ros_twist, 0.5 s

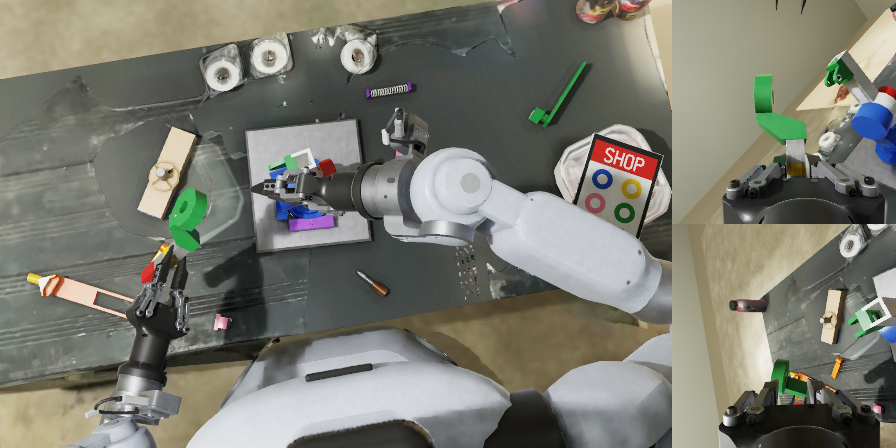R 357 51 371, 25 72 -64, -22 -60 -77, 33. L 317 201 239, 91 -37 -19, -40 -66 -63, 20. Camera 118 1 1500, 16 -3 -99, -18 -98 0

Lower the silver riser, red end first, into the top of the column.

right_twist: {linear: {x: 0.019, y: 0.078, z: 0.055}, angular: {x: -0.19, y: 0.07, z: 0.10}}
right_gripper: {position: 0.032}
left_twist: {linear: {x: 0.036, y: -0.007, z: 0.027}, angular: {x: -0.09, y: -0.27, z: -0.05}}
left_gripper: {position: 0.000}
